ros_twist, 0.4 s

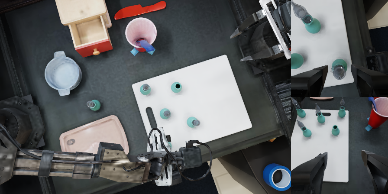R -15 -263 220, -5 76 -65, 100 7 0, 61. L -225 -9 83, -7 -37 -93, -98 17 0, 43. Camera -106 25 753, 8 -3 -100, -32 -95 0

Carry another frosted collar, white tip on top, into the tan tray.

right_twist: {linear: {x: 0.000, y: 0.000, z: 0.000}, angular: {x: 0.00, y: 0.00, z: 0.00}}
right_gripper: {position: 0.061}
left_twist: {linear: {x: -0.001, y: 0.000, z: -0.001}, angular: {x: 0.00, y: 0.00, z: 0.00}}
left_gripper: {position: 0.044}
